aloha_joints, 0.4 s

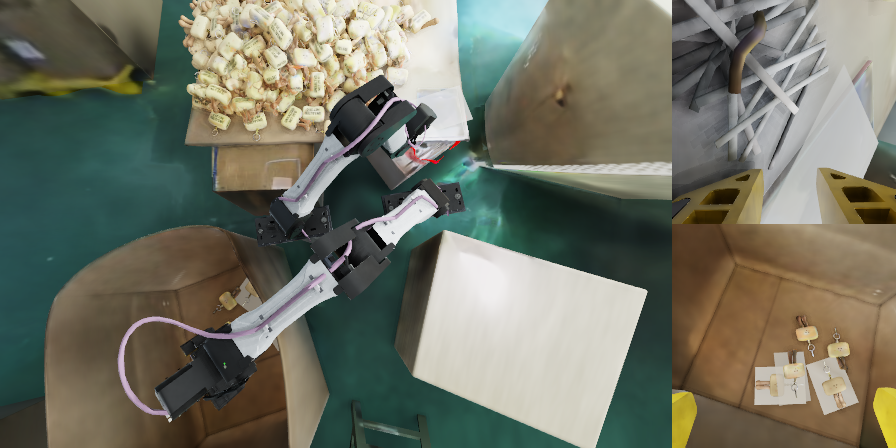R joints 118 141 129 -35 0 0, -303 384 264, -33 61 -73, 88 47 0, 93. L joints -61 143 65 31 -18 -106, 288 -234 24, 59 -42 -69, 54 -43 72, 27. Camera -115 23 866, 14 5 -99, -16 -98 -8
[-1.067, 2.492, 1.141, 0.538, -0.318, -1.854, 0.28, 2.064, 2.454, 2.258, -0.619, 0.003, 0.002, 0.99]

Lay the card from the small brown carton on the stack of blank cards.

[-1.087, 2.284, 1.002, 0.474, -0.313, -1.878, 0.29, 2.064, 2.454, 2.258, -0.619, 0.003, 0.002, 1.00]
